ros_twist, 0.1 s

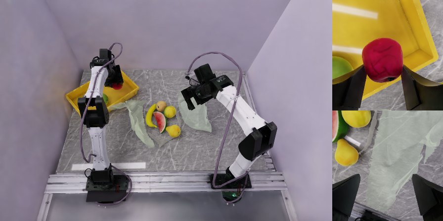R 348 -133 210, 40 22 -89, 54 -84 3, 86. L 539 311 115, 45 -3 -89, 21 -97 14, 56. Camera -145 56 970, 51 -4 -86, -2 -100 4

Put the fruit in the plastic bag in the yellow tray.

right_twist: {linear: {x: -0.171, y: 0.155, z: -0.128}, angular: {x: -0.17, y: 0.30, z: 0.45}}
right_gripper: {position: 0.086}
left_twist: {linear: {x: 0.007, y: 0.010, z: -0.187}, angular: {x: -0.03, y: 0.36, z: -0.02}}
left_gripper: {position: 0.040}
